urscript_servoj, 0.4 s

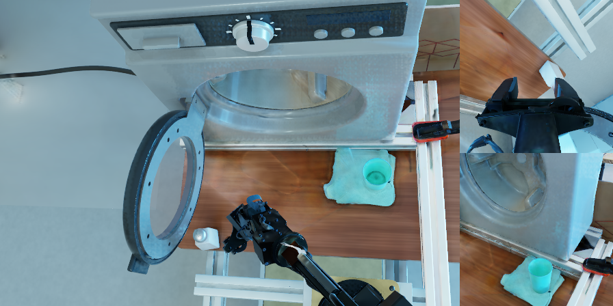R joints 47 -18 57 30 35 -22, 115 186 114, 4 40 -92, -72 65 25, 50. Camera 2 -5 976, 28 24 -93, 8 -97 -23
servoj([0.8123, -0.3203, 0.9901, 0.5296, 0.6186, -0.3922])
rq_move(0)

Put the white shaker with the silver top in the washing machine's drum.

servoj([0.8069, -0.2712, 1.0345, 0.8709, 0.5145, -0.9770])
